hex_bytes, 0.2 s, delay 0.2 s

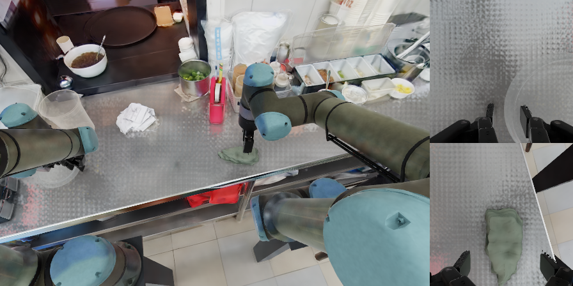R 113 704 457, 0 100 -1, -6 -1 -100, 87. L -530 788 396, 0 100 0, -100 0 7, 36. Camera 808, 0 84 54, 100 0 0

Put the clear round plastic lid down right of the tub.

800800800800800800001800800800800800800FF2
